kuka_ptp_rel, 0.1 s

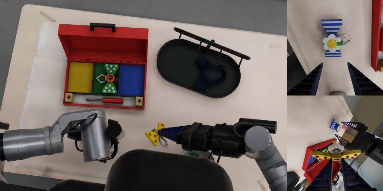R joints -7 -40 32 -91 -105 54 52, 231 -34 153, -2 88 -48, -47 41 78, 22. L joints -27 42 -65 -115 34 80 -65, 184 122 72, 0 -1 -100, 99 -14 0, 62. Camera 137 10 1222, 18 2 -98, 14 -99 0

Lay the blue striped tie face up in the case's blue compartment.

R: PTP_REL {A1 -0.83, A2 0.05, A3 0.53, A4 0.22, A5 1.42, A6 0.14, A7 -2.67}
R: GRIP(0.0)
L: GRIP(62.4)
